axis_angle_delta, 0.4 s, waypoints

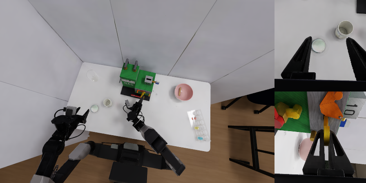R 431 -28 124, 95 -31 -5, 5 1 100, 7. L 264 332 242, 76 -2 -64, -2 -100 0, 58. Camera 235 -16 952, 27 4 -96, 16 -99 0

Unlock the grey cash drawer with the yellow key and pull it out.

right position: -0.2 0.8 -0.1; rotation: 0.05 -0.03 1.00 1.6; gripper: 0.0
left position: 0.0 0.0 0.0; gripper: 5.9
